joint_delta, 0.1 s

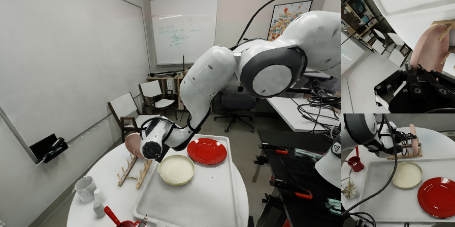R joints 8 70 -11 -72 -87 136 92, 791 -132 182, 47 -75 -45, 43 65 -63, 13. Camera 424 460 670, 30 -84 -44, -95 -30 -7

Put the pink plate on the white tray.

R530472485473497453499488
